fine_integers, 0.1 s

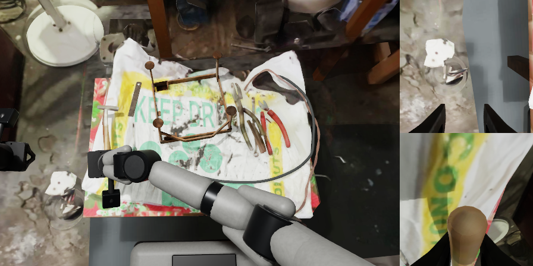R 401 265 70, 30 37 -88, -15 93 34, 22. L 400 454 132, 27 -1 -96, -6 -100 0, 29. Camera 183 13 833, 37 -1 -93, -2 -100 0
40108,26526,6967,-1330,27608,5172,2197,39998,45435,13243,31054,-961,4206,2949

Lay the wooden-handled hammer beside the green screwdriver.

39988,26531,5333,-1344,27659,5189,0,40003,45440,13246,31062,-976,4194,2965
